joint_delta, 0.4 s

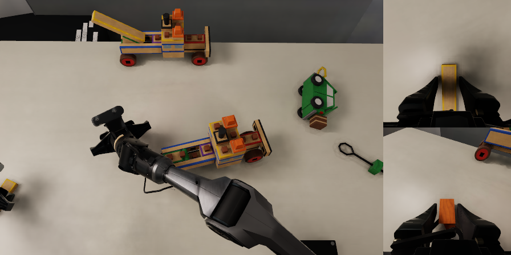R joints 59 146 -119 -35 31 54, 396 206 32, 60 35 -72, 50 -87 -2, 44. L joints 58 102 -49 -20 41 90, 221 492 17, 22 -9 -97, -40 -92 0, 47. Camera 9 5 865, 43 -1 -90, 0 -100 1

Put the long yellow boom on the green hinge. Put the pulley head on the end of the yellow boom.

R500504494503500496472 L494502503491491502471
